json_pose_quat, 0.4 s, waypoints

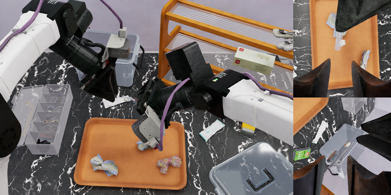R 332 18 205, 18 78 -60, 22 56 80, 31. L 344 81 214, -16 -74 -66, -99 9 14, 29. Camera -115 -3 734, 65 0 -76, 1 -100 0
{"right": {"position": [0.332, 0.018, 0.205], "rotation": [0.030, 0.140, 0.882, 0.448], "gripper": 0.031}, "left": {"position": [0.344, 0.081, 0.214], "rotation": [0.347, 0.634, -0.653, 0.228], "gripper": 0.029}}

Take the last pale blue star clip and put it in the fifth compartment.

{"right": {"position": [0.332, 0.017, 0.202], "rotation": [0.028, 0.145, 0.884, 0.444], "gripper": 0.029}, "left": {"position": [0.343, 0.059, 0.210], "rotation": [0.415, 0.593, -0.641, 0.257], "gripper": 0.030}}
